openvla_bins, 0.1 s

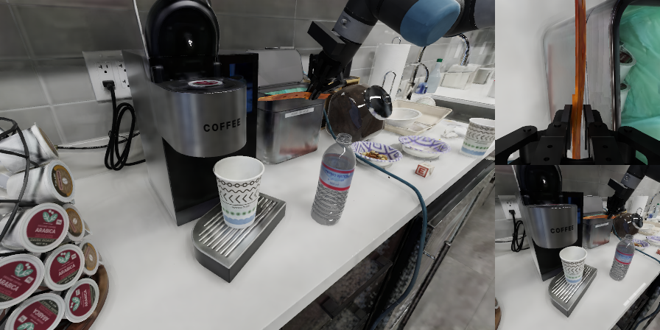R 180 -199 653, -31 61 73, -44 -77 47, 9. Camera 357, 1 -88 -48

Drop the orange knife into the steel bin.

128 126 127 129 127 129 0
